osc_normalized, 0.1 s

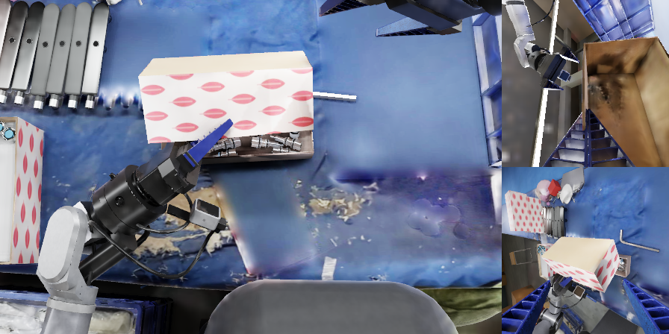R 445 -90 307, 16 64 -75, 5 -76 -64, 99. L 353 68 186, 50 -82 29, 56 5 -82, 3. Camera 161 8 865, 19 4 -98, 1 -100 -4

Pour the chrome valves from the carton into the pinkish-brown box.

[0.000, 0.000, 0.000, 0.000, 0.000, 0.000, -0.93, 0.040, 0.001, 0.013, -0.015, 0.110, 0.003, 1.00]
